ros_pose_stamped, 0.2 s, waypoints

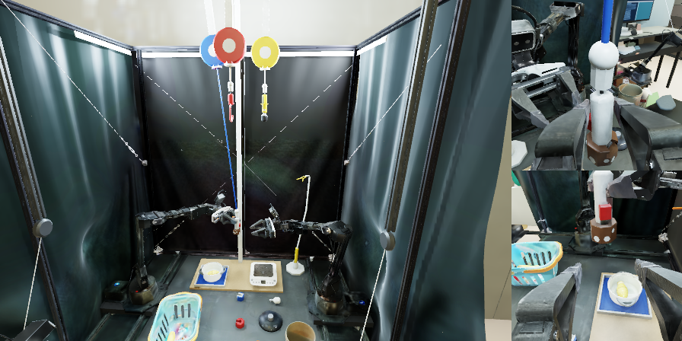R 174 -80 345, -21 98 -4, 98 21 -2, 55. L 158 1 406, -49 -87 -3, -87 49 6, 21. Camera -999 -168 1026, 96 6 -28, 6 -100 1
right_pose: {position: {x: 0.1736, y: -0.0797, z: 0.3448}, orientation: {x: -0.457, y: -0.556, z: -0.430, w: 0.544}}
right_gripper: {position: 0.0551}
left_pose: {position: {x: 0.1582, y: 0.0009, z: 0.4063}, orientation: {x: 0.381, y: -0.610, z: 0.330, w: 0.612}}
left_gripper: {position: 0.0213}

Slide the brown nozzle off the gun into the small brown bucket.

right_pose: {position: {x: 0.1710, y: -0.0649, z: 0.3538}, orientation: {x: -0.440, y: -0.559, z: -0.432, w: 0.553}}
right_gripper: {position: 0.0563}
left_pose: {position: {x: 0.1582, y: 0.0008, z: 0.4066}, orientation: {x: 0.380, y: -0.610, z: 0.331, w: 0.612}}
left_gripper: {position: 0.0000}
